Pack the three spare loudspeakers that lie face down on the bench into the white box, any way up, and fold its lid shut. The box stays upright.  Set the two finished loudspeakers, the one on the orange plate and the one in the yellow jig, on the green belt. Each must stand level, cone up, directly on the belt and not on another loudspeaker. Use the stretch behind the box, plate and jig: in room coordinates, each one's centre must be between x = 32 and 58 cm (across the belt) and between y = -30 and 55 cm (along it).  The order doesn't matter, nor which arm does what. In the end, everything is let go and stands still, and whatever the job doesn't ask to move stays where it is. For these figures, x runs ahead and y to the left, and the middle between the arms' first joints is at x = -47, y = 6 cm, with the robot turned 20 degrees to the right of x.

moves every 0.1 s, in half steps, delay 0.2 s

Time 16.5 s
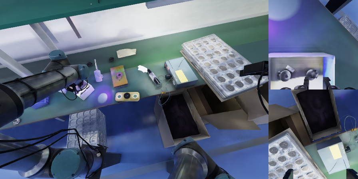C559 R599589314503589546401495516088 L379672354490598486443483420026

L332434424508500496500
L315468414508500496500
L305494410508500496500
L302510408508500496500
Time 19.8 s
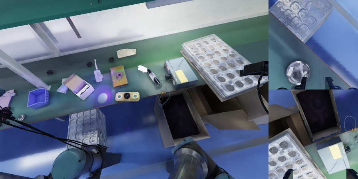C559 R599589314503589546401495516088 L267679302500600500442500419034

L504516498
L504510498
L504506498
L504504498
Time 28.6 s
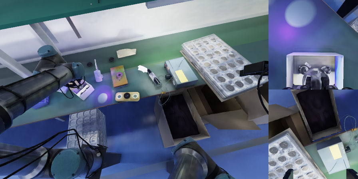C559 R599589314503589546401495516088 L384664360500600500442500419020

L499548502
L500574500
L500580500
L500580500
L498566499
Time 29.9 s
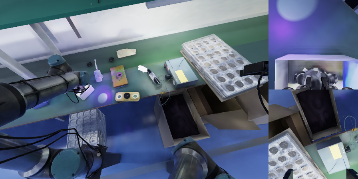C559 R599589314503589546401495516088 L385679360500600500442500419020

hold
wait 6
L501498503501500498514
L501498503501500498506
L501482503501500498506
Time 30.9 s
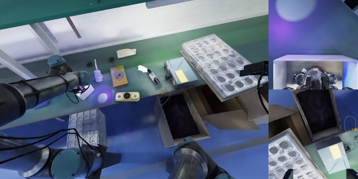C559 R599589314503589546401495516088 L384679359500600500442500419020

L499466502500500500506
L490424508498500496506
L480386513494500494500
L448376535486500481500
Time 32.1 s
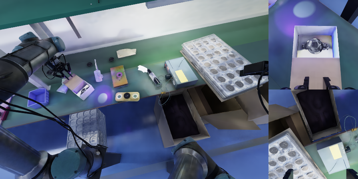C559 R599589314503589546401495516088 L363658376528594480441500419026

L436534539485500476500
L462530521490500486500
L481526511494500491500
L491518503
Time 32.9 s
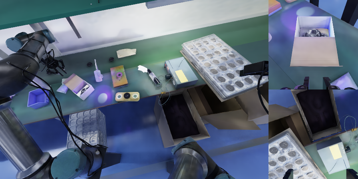C559 R599589314503589546401495516088 L348661386544584469442501419026

hold
hold
hold
hold
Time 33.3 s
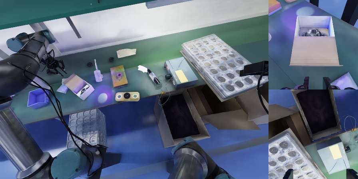C559 R599589314503589546401495516088 L348662386545584468442501419026

hold
L506512494
L514526490
L528556480
L540578471
L546576470
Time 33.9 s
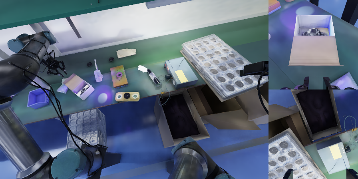C559 R599589314503589546401495516088 L349664385545584468442500419026

L547566469
L539534473
L530504479
L524470485
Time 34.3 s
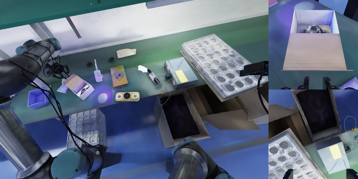C559 R599589314503589546401495516088 L353673382545584468442500419026

L520448487501500503500
L525428483504500505500
L530416479504500508500
L543416471508500513500
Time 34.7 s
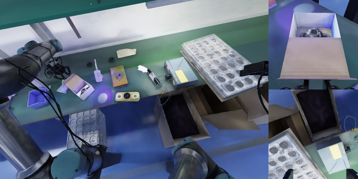C559 R599589314503589546401495516088 L357672380544584468442500419026

L553418463512500518500
L566432455518500524500
L576446447522500531500
L583466439528500538500
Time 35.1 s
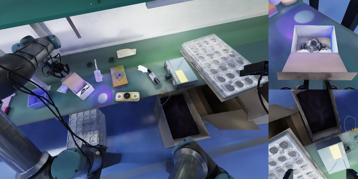C559 R599589314503589546401495516088 L361662376540587471442500419026

L588480436532500542500
L593500432533500545500
L597516429532498542500
L595540431528498538500
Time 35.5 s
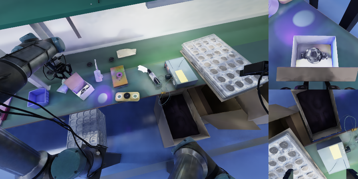C559 R599589314503589546401495516088 L371657370527594480441500419026

L590558435524498530500
L574568446516500520500
L557572456511500512500
L539562470506500506500
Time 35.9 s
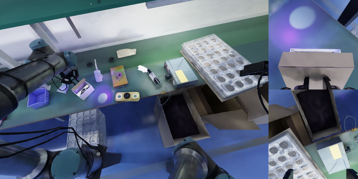C559 R599589314503589546401495516088 L382661362511599492442500419026

L525550480
L514532490
L508520496
L504512498
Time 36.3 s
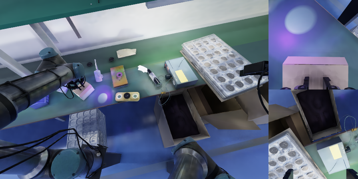C559 R599589314503589546401495516088 L387669358508600495442500419026

L504506498
L501504498
hold
L501486498
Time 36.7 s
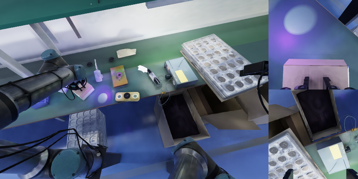C559 R599589314503589546401495516088 L388671357507600495442500419026

L501472498
L521452490502506501536
L541434481502510501536
L581428464503522502536
L613426448502530504536
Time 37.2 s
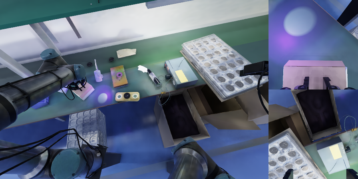C559 R599589314503589546401495516088 L389668357507600495441500419026

L647432436502538504527
L668438431504544505513
L683450433504548505500
L691462439505550503500
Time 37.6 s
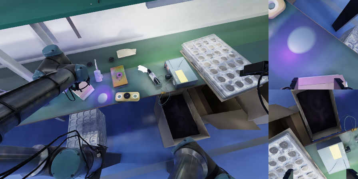C559 R599589314503589546401495516088 L401660352505600495433500426062

L698482450505552503500
L703496461505552503500
L705516476505552503500
L704532488505552503500
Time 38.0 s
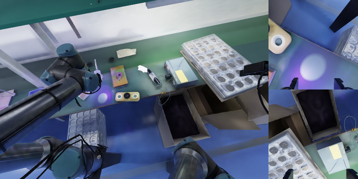C559 R599589314503589546401495516088 L424655345503600496419500441062

L700548502506552502500
L693564512506550502500
L672568519506544502500
L649568524506538502500
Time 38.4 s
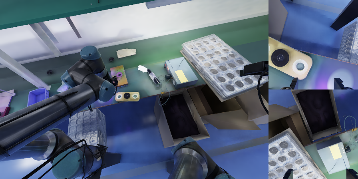C559 R599589314503589546401495516088 L448659343501600498408500460062

L609560519504528501500
L574554515502520501500
L544538510502512501500
L524524506500506500500
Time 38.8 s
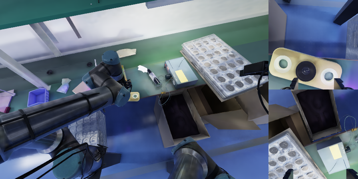C559 R599589314503589546401495516088 L468668345500600500403500477062

L514512504
L508504503
L503500502
hold
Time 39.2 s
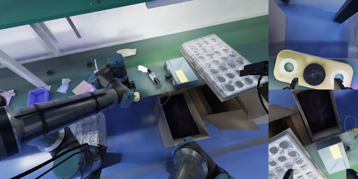C559 R599589314503589546401495516088 L470671346500600500402500479062

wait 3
L501514498
L501530496
L501556496
L499580494
L499578494
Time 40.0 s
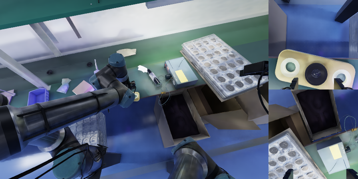C559 R599589314503589546401495516088 L471672346500600500402500479062

L499570494
L498548496
L498530496
L498516496
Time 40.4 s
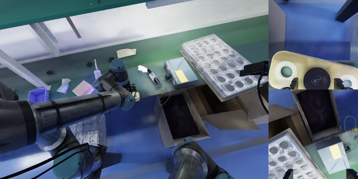C559 R599589314503589546401495516088 L471680346500600500402500479062

L499510497
L499506497
L499504497
hold
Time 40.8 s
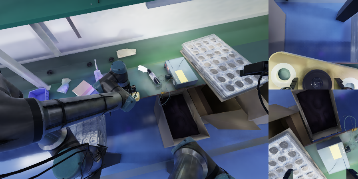C559 R599589314503589546401495516088 L471683346500600500402500479062

hold
L500500500500500500460
L500498500500500500460
L500500500500500500460
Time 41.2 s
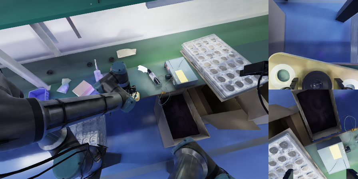C559 R599589314503589546401495516088 L471684346500600500402500479062

hold
L500484500500500500460
L500470500500500500460
L498432513500500500460
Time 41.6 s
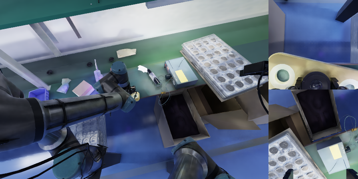C559 R599589314503589546401495516088 L471684345500600500402500479049

L501398527501500498460
L499388567
L497388603
L496416648
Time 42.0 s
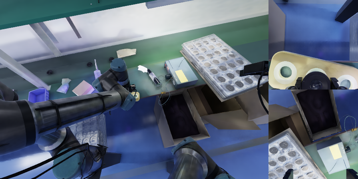C559 R599589314503589546401495516088 L471677347500600500402500479049

L496442681
L495468705
L495484719
L492492727
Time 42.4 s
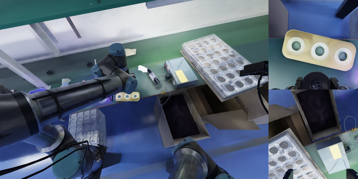C559 R599589314503589546401495516088 L471666362500600500402500479049

L493498730
L492500731
L492500731
L490504730
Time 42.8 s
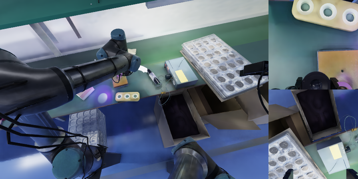C559 R599589314503589546401495516088 L471665389500600500402500479049

L491508729
L490538704
L491564681
L492590633
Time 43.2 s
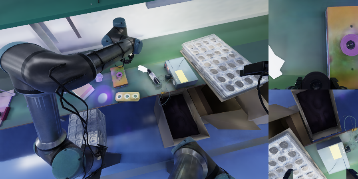C559 R599589314503589546401495516088 L470665420500600500402500479049

L493606594
L494596556
L497582534
L498562518
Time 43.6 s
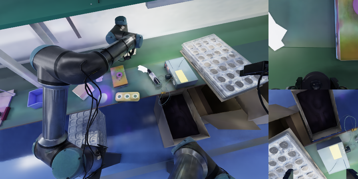C559 R599589314503589546401495516088 L470676435500600500402500479049

L498548511
L498532506
L498520503
L497514501
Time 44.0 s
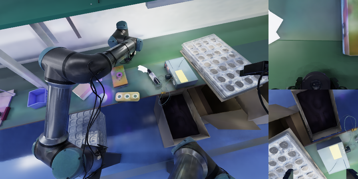C559 R599589314503589546401495516088 L470683437500600500402500479049

L497508501
L497504501
hold
hold
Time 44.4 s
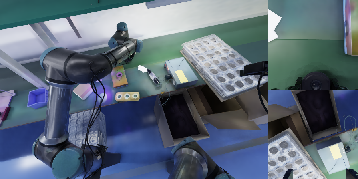C559 R599589314503589546401495516088 L469685437500600500402500479049

L500498500500500500514
L500498500500500500513
L500498500500500500513
L500498500500500500513
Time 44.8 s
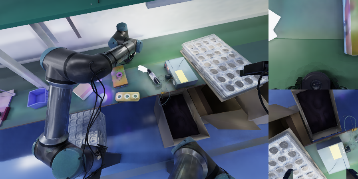C559 R599589314503589546401495516088 L469685437500600500402500479049

L500484500500500500513
L501470498
L495440485
L491410470
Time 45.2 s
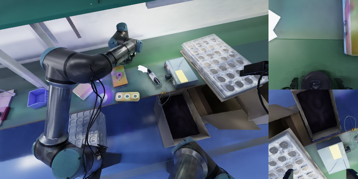C559 R599589314503589546401495516088 L469685437500600500402500479062

L476406427
L462412387
L450424350
L442434323
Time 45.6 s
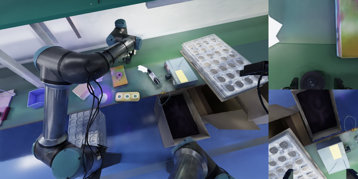C559 R599589314503589546401495516088 L468677433500600500402500479062

L439442316
L438448314
L446458335
L453468357
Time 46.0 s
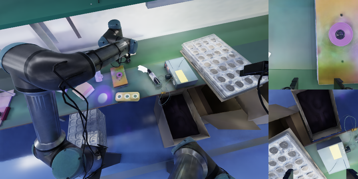C559 R599589314503589546401495516088 L461668414500600500402500479062

L465486396
L478502428
L487506458
L495506478
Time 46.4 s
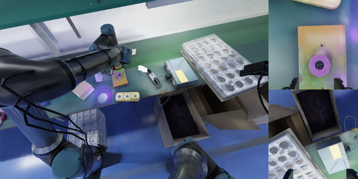C559 R599589314503589546401495516088 L455665396500600500402500479062

L498504489
L501500496
hold
hold
